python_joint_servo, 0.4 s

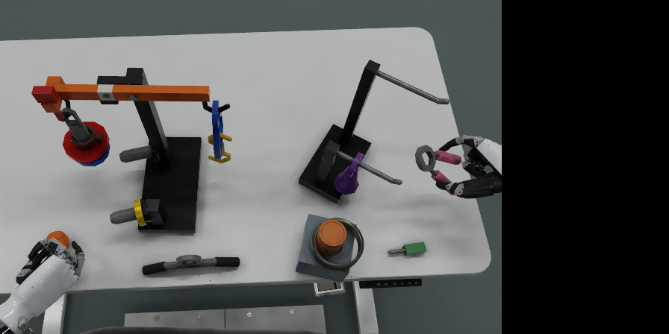R joints 5 -58 68 64 -79 15 28, 420 -407 146, 30 91 -29, 95 -27 14, 57, tips -68 104 189, -74 181 204, -73 119 151, -92 124 140, -112 128 130. L joints 4 42 -40 -78 -138 22 38, 346 297 39, 70 17 -69, 26 -96 3, 60, tips 48 101 185, 50 194 194, 53 127 144, 74 131 135, 95 135 126. Camera 82 -48 894, 44 -3 -90, -7 -100 0
right.servo_j([0.091, -1.012, 1.191, 1.110, -1.386, 0.270, 0.491])
right.gripper.move(0.057)
right.move_thumb(-0.068, 0.104, 0.189)
right.move_index(-0.074, 0.181, 0.204)
right.move_middle(-0.073, 0.119, 0.151)
right.move_ring(-0.092, 0.124, 0.140)
right.move_little(-0.112, 0.128, 0.130)
left.servo_j([0.063, 0.739, -0.705, -1.358, -2.412, 0.393, 0.661])
left.gripper.move(0.060)
left.move_thumb(0.048, 0.101, 0.185)
left.move_index(0.050, 0.194, 0.194)
left.move_middle(0.053, 0.127, 0.144)
left.move_ring(0.074, 0.131, 0.135)
left.move_little(0.095, 0.135, 0.126)

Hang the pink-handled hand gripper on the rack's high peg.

right.servo_j([0.001, -0.820, 1.357, 1.028, -1.008, 0.316, 0.607])
right.gripper.move(0.011)
right.move_index(-0.074, 0.180, 0.204)
left.gripper.move(0.058)
